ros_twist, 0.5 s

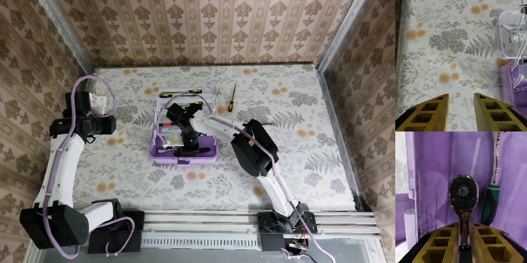R 259 51 49, -12 16 -98, 99 13 -10, 11. L 300 328 209, 57 0 -82, -2 -100 -1, 25. Camera -150 -38 954, 48 5 -87, 2 -100 -5

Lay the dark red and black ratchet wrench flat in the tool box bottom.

right_twist: {linear: {x: 0.001, y: 0.000, z: -0.001}, angular: {x: 0.00, y: 0.00, z: 0.00}}
right_gripper: {position: 0.000}
left_twist: {linear: {x: 0.000, y: 0.000, z: 0.000}, angular: {x: 0.00, y: 0.00, z: 0.00}}
left_gripper: {position: 0.026}
